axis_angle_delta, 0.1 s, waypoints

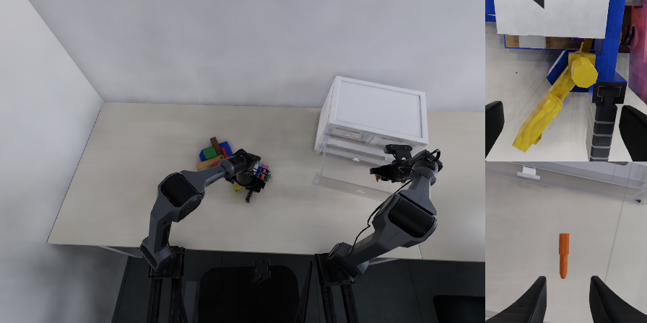R 301 -491 138, 25 0 -97, -5 -100 -1, 32. L 284 28 54, 3 0 -100, -35 -94 -1, 89. Camera -93 13 992, 46 2 -89, 3 -100 -1

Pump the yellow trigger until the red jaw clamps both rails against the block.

right position: 0.1 0.0 0.1; rotation: 0.50 -0.52 -0.69 0.6
left position: -0.8 0.2 -1.6; rotation: 0.20 0.93 -0.32 1.3; gripper: 8.0
